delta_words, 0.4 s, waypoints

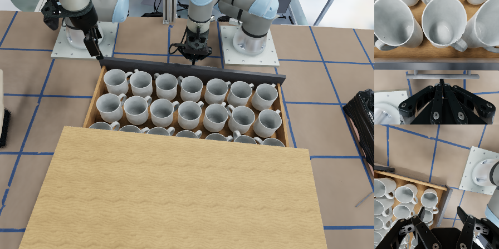R -246 587 610, 10 99 9, -20 -6 98, 87. L 75 720 693, 0 100 0, -100 0 7, 0. Camera 795, 6 87 49, 100 -7 0

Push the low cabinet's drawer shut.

R away 1 tipaway 0 open 1 L left 3 up 1 near 39 tipaway 0 close 1
